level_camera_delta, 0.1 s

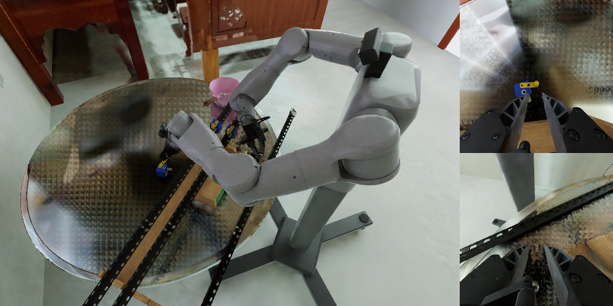R 137 924 734, 35 79 -50, -82 0 -57, 24. L -247 833 651, -42 87 24, 50 1 86, 25. Camera 940, 0 78 62, 100 0 0

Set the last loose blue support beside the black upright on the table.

R500500500500500500501 L500503506501496500501
